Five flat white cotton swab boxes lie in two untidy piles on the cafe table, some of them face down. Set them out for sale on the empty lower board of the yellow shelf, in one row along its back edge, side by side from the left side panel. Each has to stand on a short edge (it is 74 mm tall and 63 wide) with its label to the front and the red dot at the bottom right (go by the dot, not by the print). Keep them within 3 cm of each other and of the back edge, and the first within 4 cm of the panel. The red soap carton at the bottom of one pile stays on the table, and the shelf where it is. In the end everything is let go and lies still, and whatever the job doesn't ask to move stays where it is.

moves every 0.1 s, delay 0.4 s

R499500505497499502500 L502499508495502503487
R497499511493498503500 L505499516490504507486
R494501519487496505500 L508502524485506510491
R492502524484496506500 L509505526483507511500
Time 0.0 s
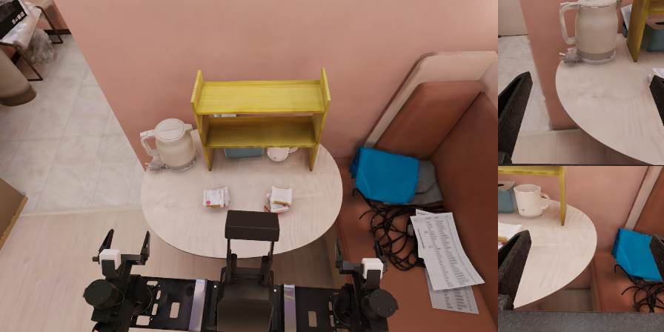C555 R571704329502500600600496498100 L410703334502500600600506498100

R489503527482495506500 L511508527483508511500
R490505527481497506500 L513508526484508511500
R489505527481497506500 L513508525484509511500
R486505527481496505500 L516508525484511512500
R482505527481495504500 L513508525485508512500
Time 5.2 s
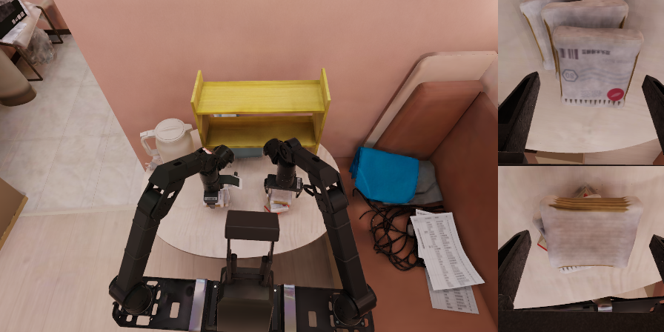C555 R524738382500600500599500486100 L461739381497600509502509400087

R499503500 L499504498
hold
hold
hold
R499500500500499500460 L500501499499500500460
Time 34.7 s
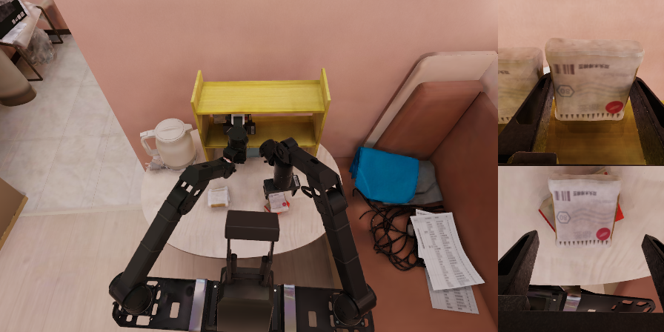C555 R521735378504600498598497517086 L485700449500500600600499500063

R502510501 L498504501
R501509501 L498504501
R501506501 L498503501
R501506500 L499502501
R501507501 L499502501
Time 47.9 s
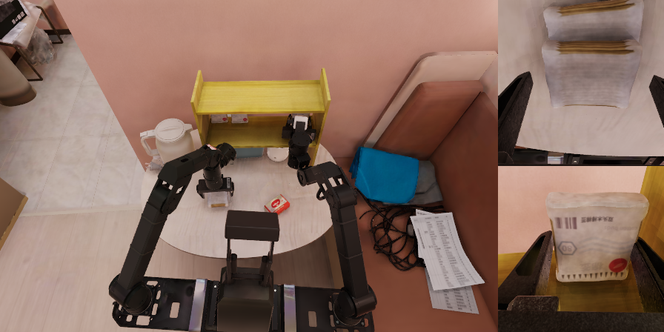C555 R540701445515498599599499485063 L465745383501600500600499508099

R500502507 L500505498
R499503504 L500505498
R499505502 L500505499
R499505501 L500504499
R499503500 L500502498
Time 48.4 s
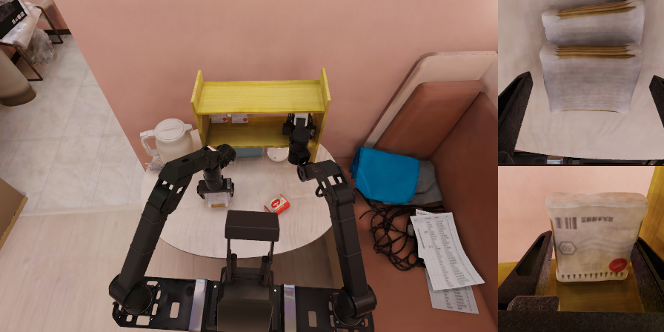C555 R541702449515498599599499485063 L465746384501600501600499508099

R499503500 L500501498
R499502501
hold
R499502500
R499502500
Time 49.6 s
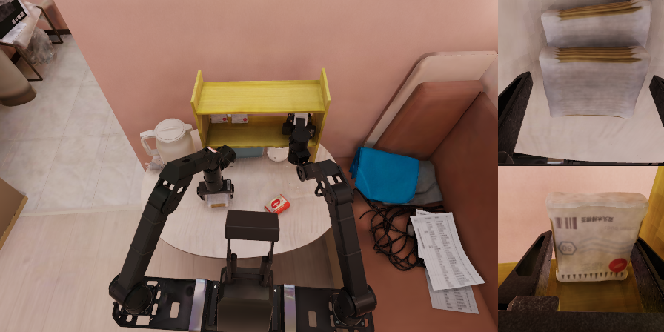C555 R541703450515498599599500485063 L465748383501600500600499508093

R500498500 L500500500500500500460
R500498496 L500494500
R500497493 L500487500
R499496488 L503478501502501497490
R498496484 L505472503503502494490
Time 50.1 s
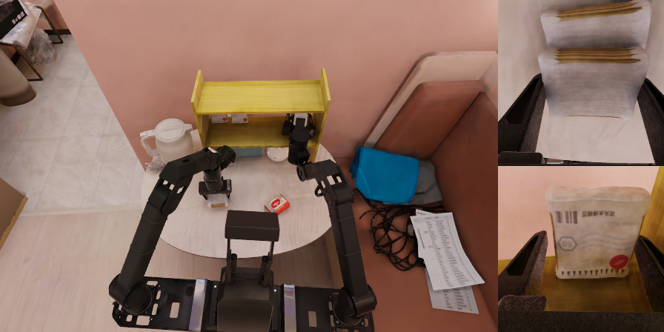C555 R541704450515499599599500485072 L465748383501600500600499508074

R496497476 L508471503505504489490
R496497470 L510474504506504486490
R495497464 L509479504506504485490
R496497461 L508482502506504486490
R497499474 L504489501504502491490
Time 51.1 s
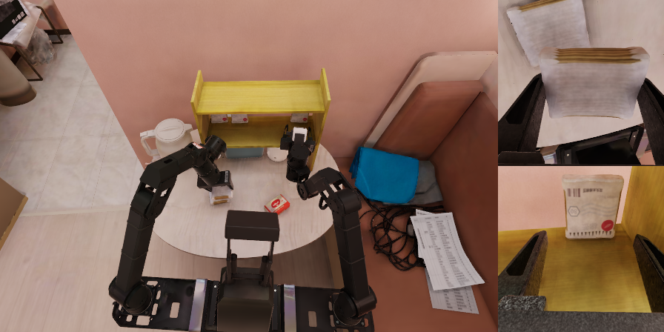C555 R538702431514500599599500486072 L471732383527596507596473498074

R489499477491485498500 L508485501505504487490
R489496476491482499500 L508482502506504486490
R490493480493482500500 L509482502506504486490
R491497484493481499500 L509483502505504485490
R490497485494481499500 L508482502505505485490
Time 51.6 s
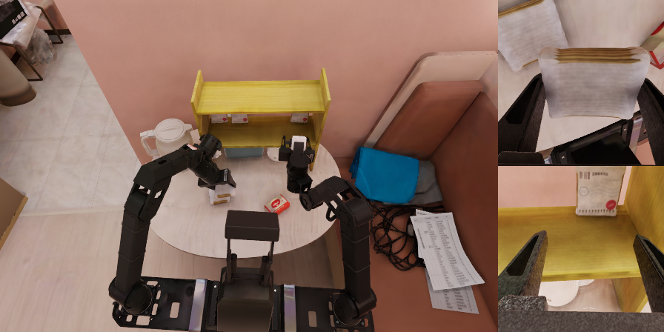C555 R534701417506509599600499494072 L474728384542590509591459491074

R491496486496481499500 L507482502506505486490
R490496486497481499500 L508482502506504486490
R491497486497481500500 L509482502506504485490
R490496486498481500500 L509483502505505485490
R491495487499481500500 L508483502505505486490
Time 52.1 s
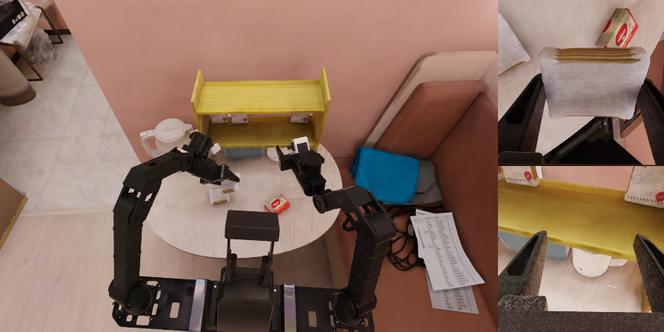C555 R526699409471521593596500529072 L479720384564576511576438480074

R490494488500481501500 L508483502505504486490
R490495488501481502500 L508482502505504485490
R490496488501481503500 L508482501505504485490
R490497488501481503500 L508483502505504486490
R490498489501481503500 L508483501505505486490
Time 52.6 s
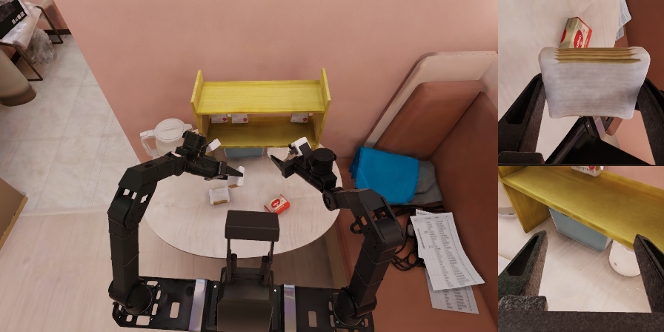C555 R520698401440525576579502562072 L485712384582556509556423469074

R490498489502481504500 L508483502505505485490
R489497489503481504500 L508484502505505485490
R489497489503482505500 L508487502505505486490
R490497489503483506500 L508487501504505487490
R494499494502489504500 L505492501503503492490
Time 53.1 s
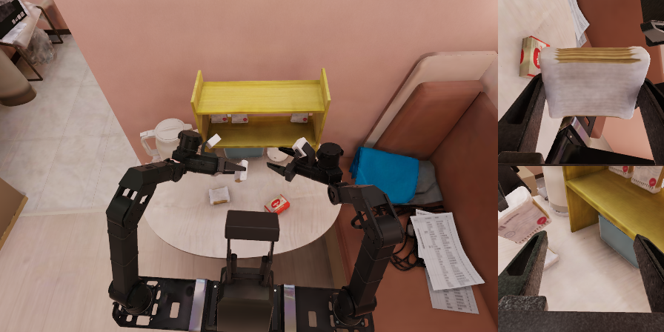C555 R513695394416519550552505585072 L490702384595532505531414459074

R495500496502491503500 L504494501503502493490
R494498494503491504500 L504493500502502493490
R494498495502491504500 L505494499503503494490
R495499495502492503500 L504496499502503495490
R495499496502493503500 L503496500501502495490
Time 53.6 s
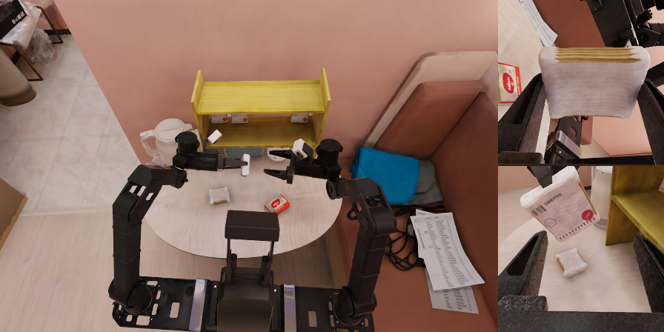C555 R508694389404510525525504597072 L493696385599512499510413453074

R495498495502493504500 L503497500501501496490
R494499495502492504500 L503498499501501497490
R496501497502495503500 L502498499
R498501499
hold
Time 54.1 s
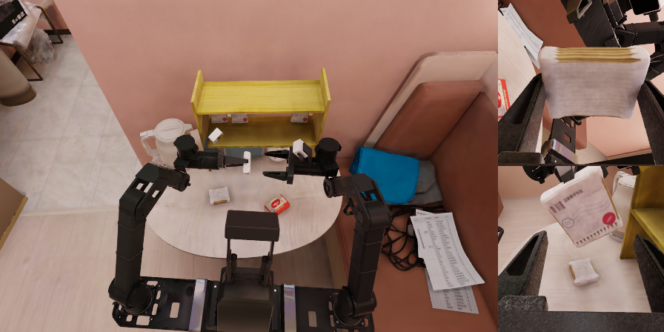C555 R506693386401503511511502599072 L495693385600502496500413450074

hold
hold
R491501500503500499514 L500500499477501500490
R484502501506500498514 L500500499453501500490
R481502502506500498509 L500501500469500500490
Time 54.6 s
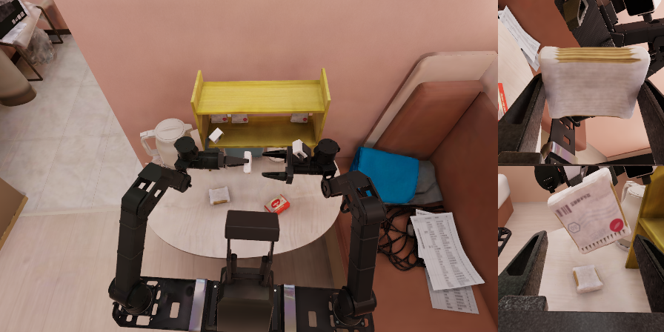C555 R505692385400500506506500600072 L495692385600500496498414450074

R484501502505500498500 L500501500493500500490
R486501502
R488500501
R490501501
R494501501
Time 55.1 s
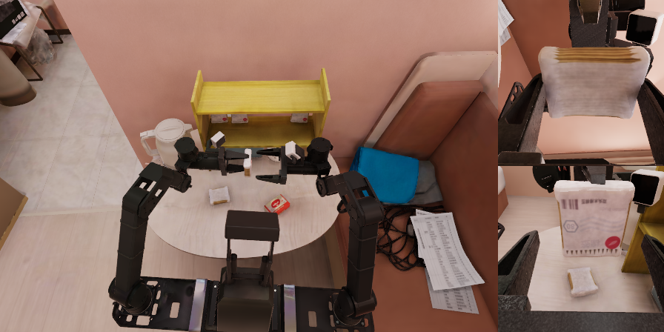C555 R499693385400502506506493600086 L495692385600499495499401489074

R494501501
R493500502
R492501501
R492501501
R495501501
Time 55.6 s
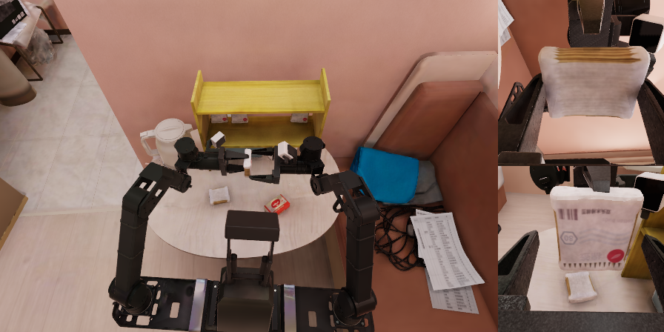C555 R495693386400503505505492600086 L495692385600499495499401489074

R498501501
hold
hold
R500501501500500500460
R500501501500500500460
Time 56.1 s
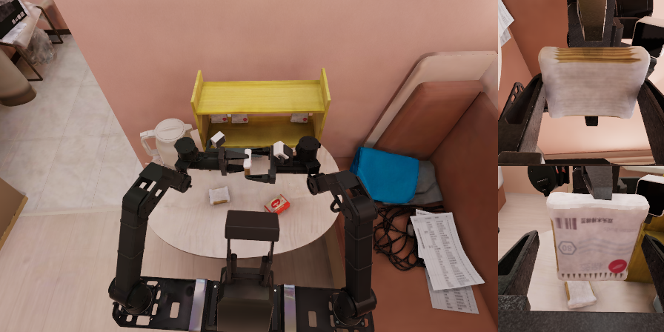C555 R492693386400503505505491599086 L495692385600499495499401488074

R500501501500501500460
R500500501500501500460
R500500501500500500460
R500500501500500500460
hold
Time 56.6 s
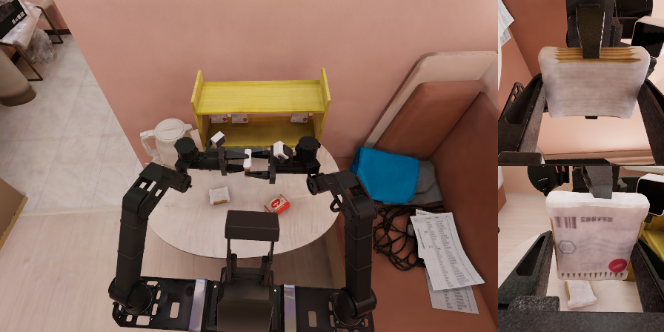C555 R492694386400503505505491600062 L495692385600499495499401488074

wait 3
L500500500500500500522
L500500500500500500522
L500500500500500500519
hold
R500498499
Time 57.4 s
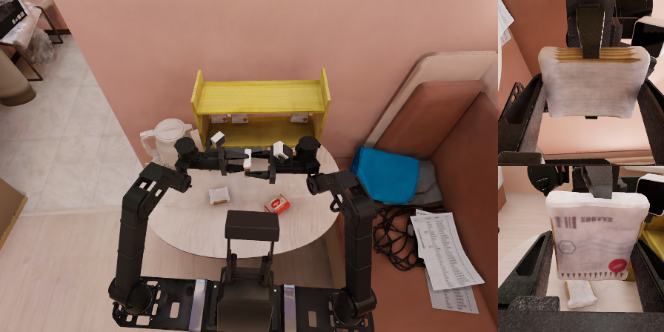C555 R492694386400503505505491600062 L495692385600499495499401488074

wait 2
R504499499 L493500500
R508499499 L485500501
R514500504499507497490 L475506501499497505500
R518501509498513495490 L468509501499495510500
R517501511497517494490 L475512497497493515500
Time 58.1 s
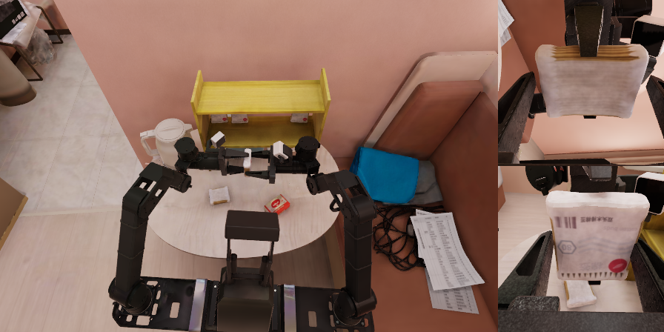C555 R492694386400503505505492600062 L495692385600499494498401488094

R514501513497519494490 L483515497497491517500
R512502512497519494490 L488517496497491520500
R511502511498519495490 L488516495496492521500
R510502511498519496490 L489515496497493520500
R510502511498520497490 L490516496497493519500
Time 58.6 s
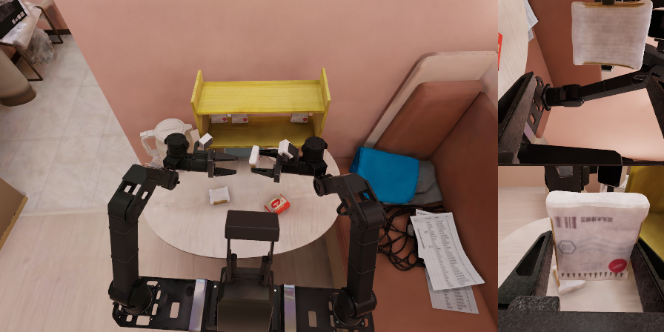C555 R498694390403509524523494597062 L485698385599514501514402487094

R510501511498520498490 L491518497497493519500
R510501510499519499490 L491519497498494520500
R510501510500519499490 L491519498498495520500
R510501511500520499490 L490519499498495519500
R509501511501519500490 L490520501497495519500
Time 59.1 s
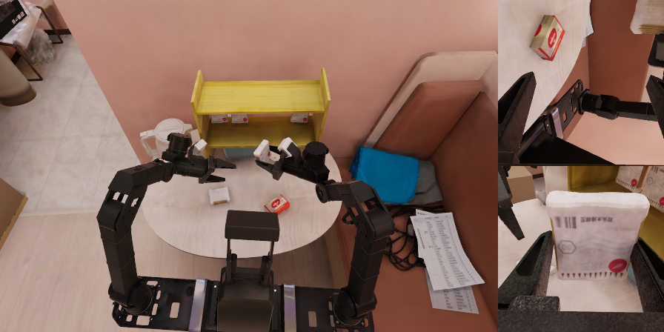C555 R505696398419518556556496583062 L479708384587547513548412495094

R509500511502519501490 L490523501496495520500
R509501511503519502490 L491525502496495520500
R508504511503519502490 L491525502496495520500
R508505512504519502490 L491525502496495520500
R508504511504518502490 L492525503496496518500
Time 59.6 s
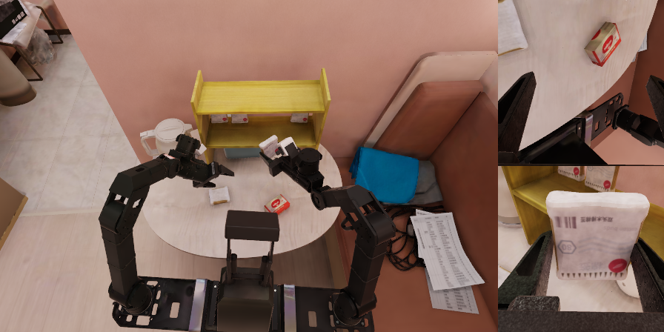C555 R511696404444519581582495557062 L473718384564574519575434503094

R504503506502511502490 L495516502497498511500
R503502506503509502490 L496514502497497510500
R505501507504510502490 L494513502497497511500
R504502506503509502490 L496512502497498510500
R502502505502507501490 L496512502497498508500
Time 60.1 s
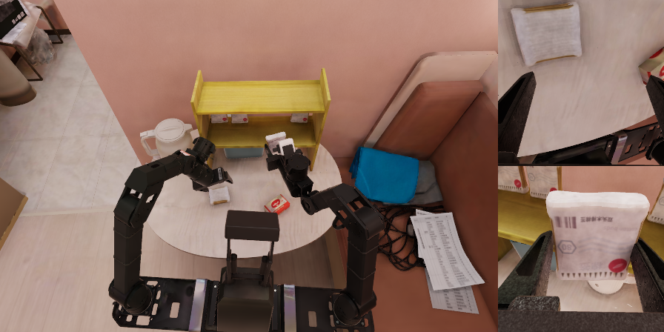C555 R516697410473512596596496527062 L469730385535592519592462512094

R501499503502504501490 L498507501499498505500
R501499503503505501490 L498505501499499504500
R503500504503507501490 L497506501499499505500
R502501505503507502490 L497508502499498506500
R503501506503507502490 L497508501498498506500
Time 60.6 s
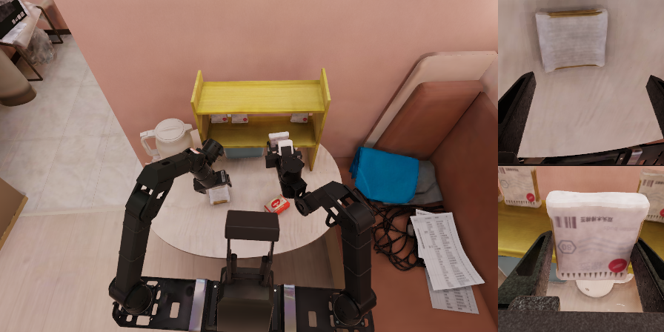C555 R519698412487508599599497513062 L466735386520597516596477516094

R503500505503506501490 L498507501498499505500
R501500503502503500490 L498504501499499503500
hold
hold
hold
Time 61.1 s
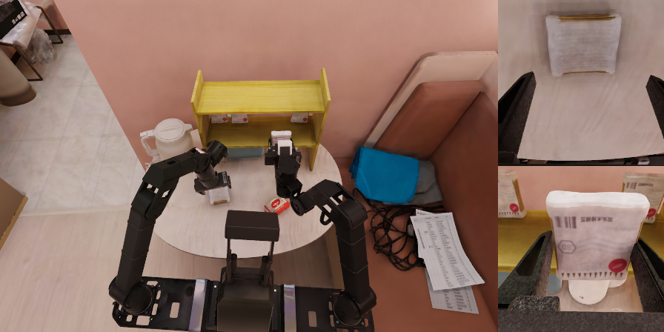C555 R521698415499503600600499501062 L465738386512598515597485518094

R499502514 L500502502498499502506
R499505529 L500505503496500503506
R501508539500500500490 L501508505494501504500
R502508540 L500510505493501504500
R501505536501500500490 L500509506493501504500
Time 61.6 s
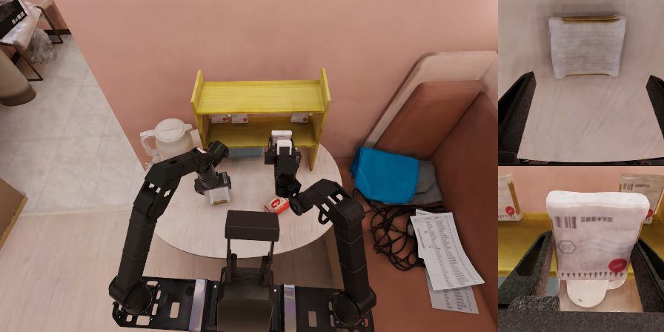C555 R521698416500501600600500500062 L465739386510598514597487519095

R500503536 L501512505494500504500
R500502536 L501514505496500503500
R500501529 L500513504497500502500
R500500524 L499512502
R500500520 L499510502
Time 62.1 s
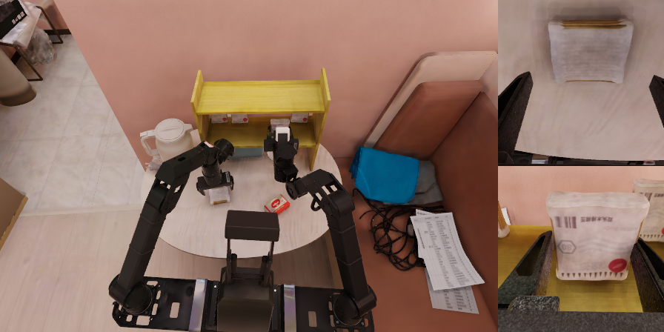C555 R521700432500501600600499500062 L465743387503600504598496519099

R501500518 L499509501
R501501514 L498509499
R502501511 L498509499
R504501508 L498508499
R506502508 L498508499
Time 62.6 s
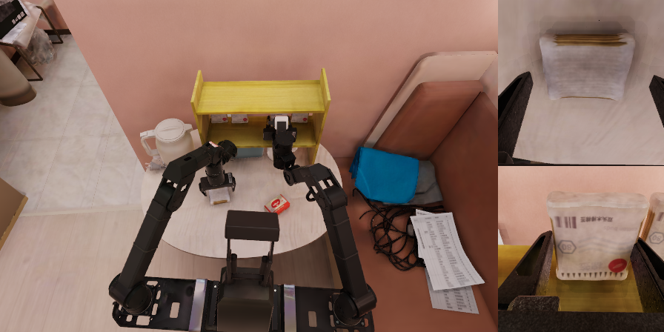C555 R521701444500500600600499500062 L466748389501600501598498519099

R506502507 L498508499
R503502505 L498506499
R502504502 L498506500
R502506501 L498506500
R502506501 L498505500
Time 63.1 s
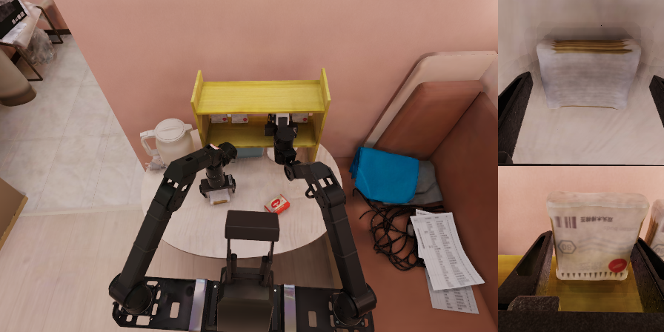C555 R522701449500500600600499500062 L466750389501600501598499519099

R502504501 L498503499
R501502501 L498502500
L498502500
L498502500
L498501500
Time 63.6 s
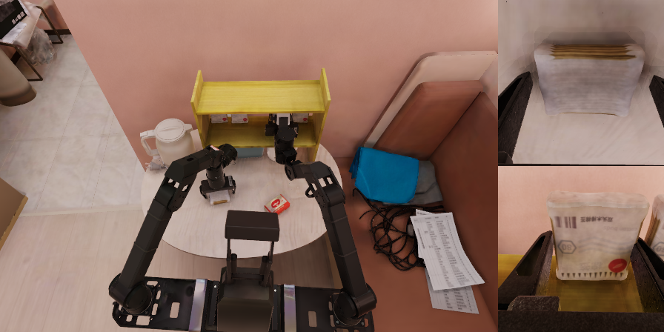C555 R523703450500500600600499500062 L466752389501600501598499519099

L499501500
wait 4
R500500500500499500514 L499501499500500500460
R500500500500499500509 L498502499500500500460
R501500500500500500508 L498501499500500500460
L499500500500500500460
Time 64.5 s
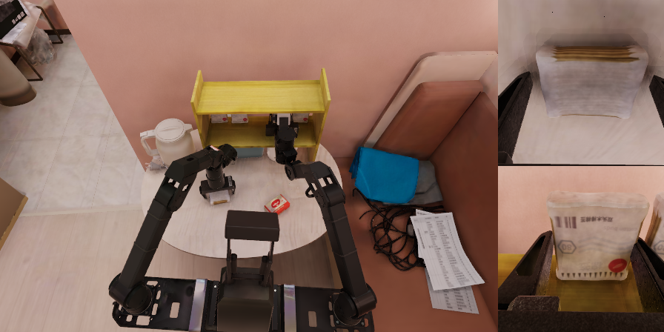C555 R523703450500500600600499500062 L465753389501600501598499519099

L500499500500500500460
L500499501500500500460
R500499496 L501492501
R500497492 L502486501
R500497487 L505475502502501496490
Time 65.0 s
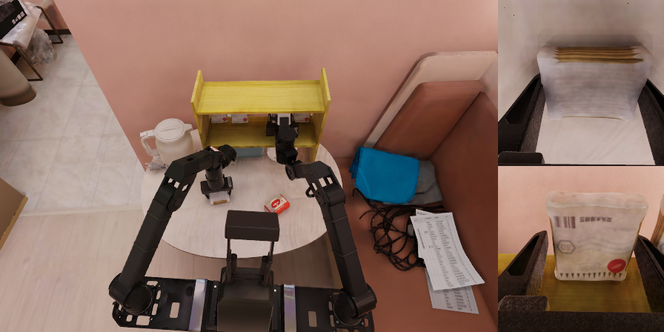C555 R523703450499500600600499501071 L465753388501600500598499519074

R500495484 L508469502504502492490
R499496476 L510468501505503488490
R500497470 L512471501506503485490
R500497465 L511477499506503484490
R500497464 L511479499505503484490
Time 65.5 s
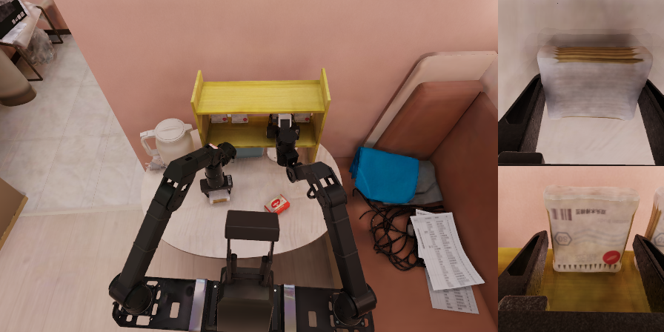C555 R524703447500500600600499500071 L466749388503600500598497518074

R500498462497499500500 L509482498504503486490
R500498461495499500500 L507485499504502489490
R501495460495499500500 L507486499504502490490
R500497472496499499500 L505490499503502493490
R496498475494492498500 L507487499503502490490
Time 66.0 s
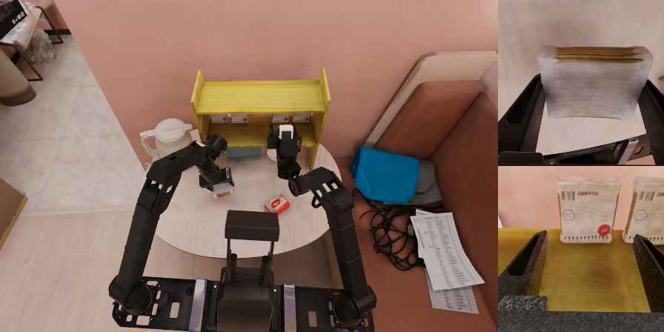C555 R524702433500501600600500500071 L471736388528596507595471511074

R493498473491485498500 L510482499504503486490
R493494473492482498500 L511478500505504484490
R494493479494481499500 L511477499505504483490
R495497483495481498500 L511479499505504484490
R495498484495481498500 L510479498505504484490
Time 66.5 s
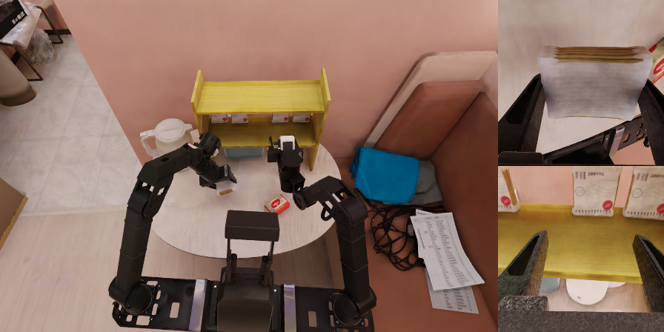C555 R522701418491510599600499509071 L475731388545589510589455506074

R494496485497481499500 L511478499505504484490
R495494485498481500500 L510478499504504484490
R495496485498480500500 L511479499504504484490
R495496486499480500500 L510479499504504484490
R494496486500481501500 L511479498504504484490
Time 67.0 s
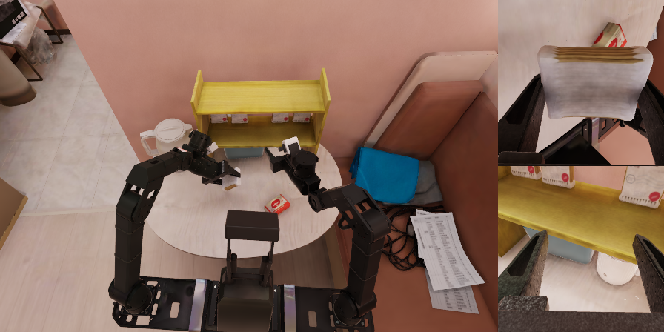C555 R517699408458520589590501543071 L481721387568572511573432495074

R494495486500481502500 L511478498504504484490
R494494486501480502500 L511478498504505483490
R494494487502481503500 L510479498504505483490
R493495488502481504500 L510480498504505484490
R493497487502481504500 L510480497503506485490
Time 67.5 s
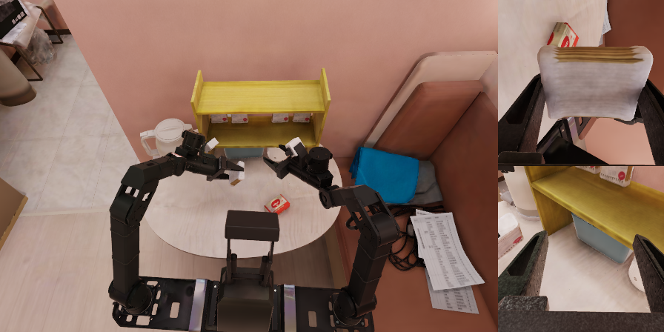C555 R512698400429521567569503572071 L486711387586550509550415486074

R494497489503482504500 L510481498503506485490
R494496490503484505500 L509485498503505487490
R496498494502489504500 L507491498503504490490
R496498494502490504500 L506492498502503492490
R496497493502490504500 L506492497501503493490
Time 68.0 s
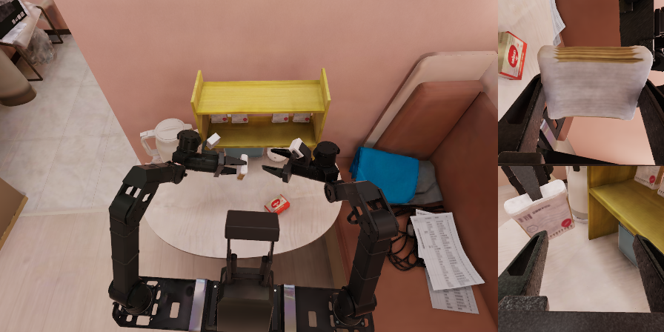C555 R508695392409514538539505592071 L491699386597523503523405478074

R496498494502490503500 L507493496501504494490
R497499495502492503500 L506494497501504494490
R497498495502492504500 L505495498501503495490
R497498494502492504500 L504497498501502496490
R497500495502493503500 L504497497501502497490
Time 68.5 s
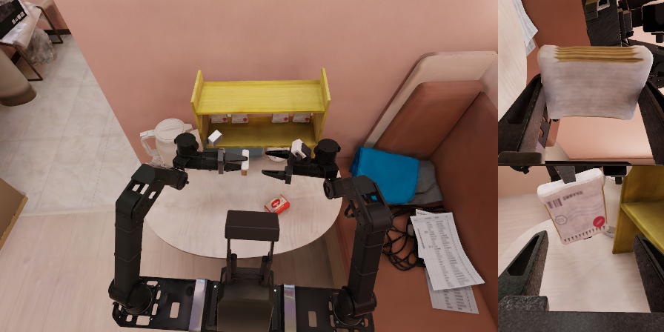C555 R506694387402506519519503598071 L494694386600507499506403475074

R498500498502496502500 L503498497
L502499497
L502500497
L502500497
L502500497
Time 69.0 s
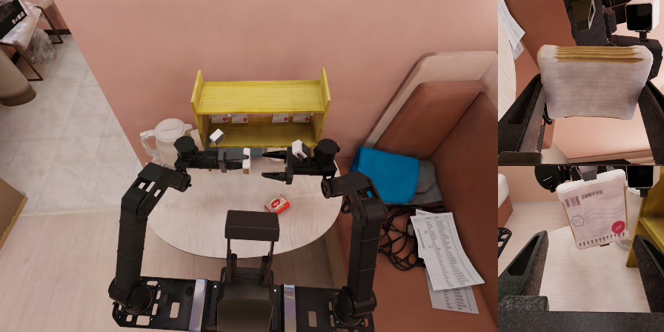C555 R504693385400500506506501600071 L495692386600500496499404473074

L502500498
L501499498
hold
hold
R492500502501500498515 L500500500488500500490
R483500503503500497515 L500500500476500500490
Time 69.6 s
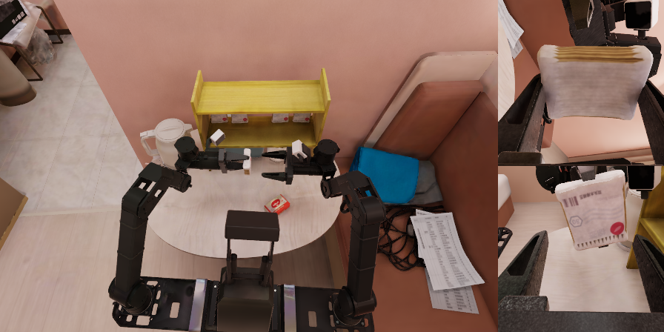C555 R504693385400500505505500600071 L495692385600500495498404473074

R480499503503500497509 L500500500485500500490
R483498502503500498500 L500501500496500500490
R486499502
R488499500
R490500500
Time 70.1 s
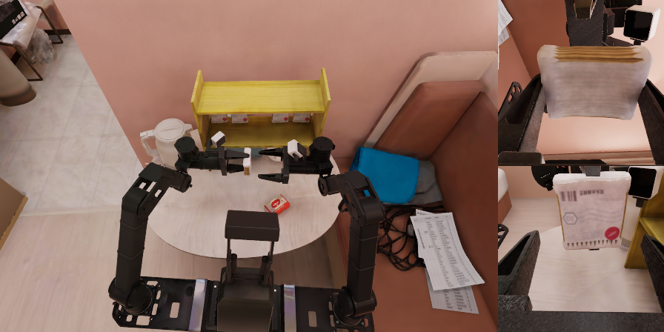C555 R501693386400502506506498600085 L495692385600499495499400492074

R494501500
R494501500
R493501500
R492500500
R492500500
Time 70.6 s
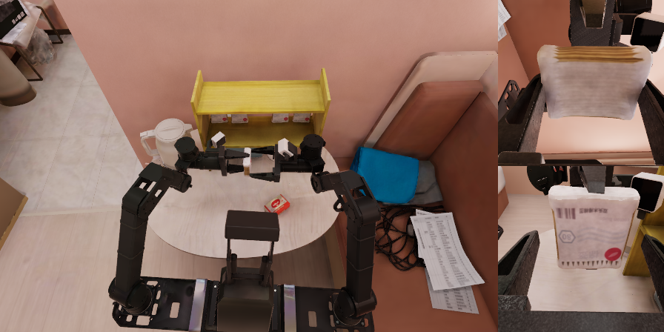C555 R495693386400503506505495600086 L495692385600499495499400494074

R495500501
R497501500
hold
hold
hold
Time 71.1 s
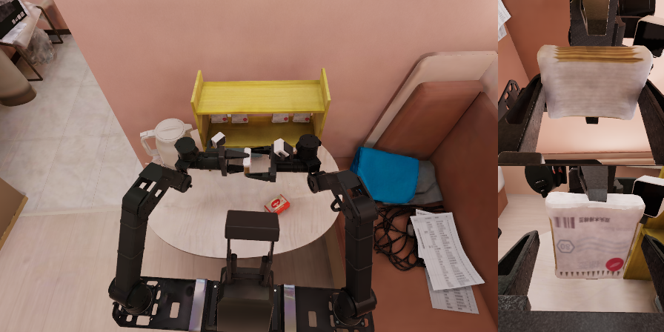C555 R492693387400503506505495600086 L495692385600499495499400494074

hold
R500500500500500500460
R500500500500500500460
R500500500500500500460
R500500501500500500460
R500500501500500500460
R500500501500500500460
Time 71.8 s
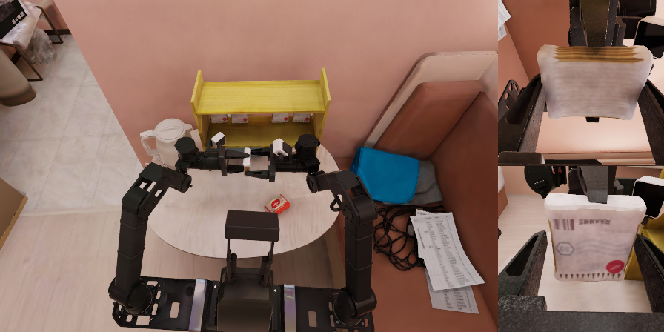C555 R492693387400503506505495600068 L495692385600499495499400494074

hold
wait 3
L501500499500501500522
L501500499500501500522
L501500500500500500519
L499500503
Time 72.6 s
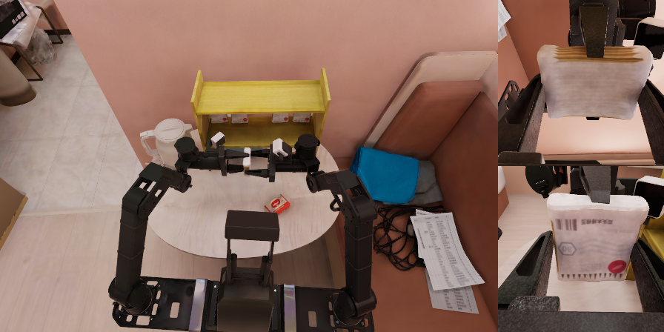C555 R491693387400503505505495600062 L495692385600499496499400494074

L499500503
L499500502
hold
R504500499 L492500501
R508500499 L485500501
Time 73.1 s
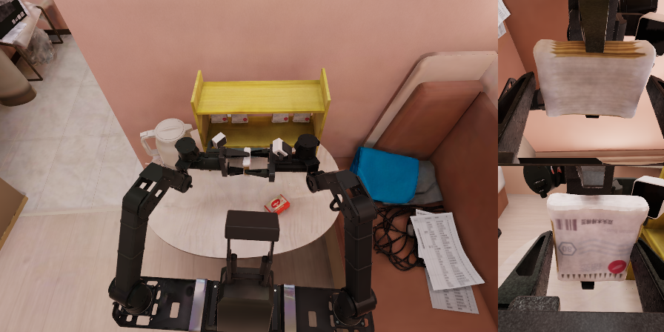C555 R491693387400504506505495600062 L496692384600499494499400494094

R512500504499506497490 L481500501
R514501509498512495490 L482500500
R510500511498517494490 L485499499
R506501512498519494490 L487499499
R503502510498519495490 L492499499
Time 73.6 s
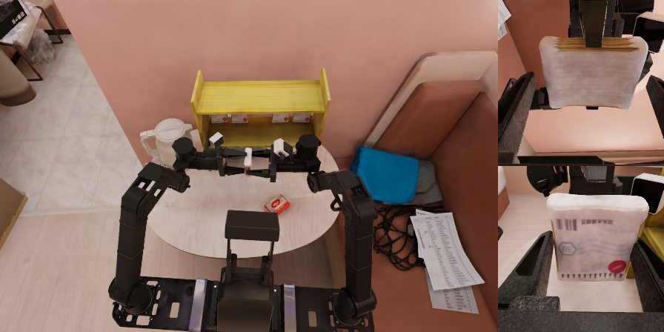C555 R493693387400504506506496600062 L493692385600499495499400494094

R502502509498519495490 L496499499
R502502510498519496490 L499499499
R502501510498519497490
R502502510499519498490
R502501510500519498490
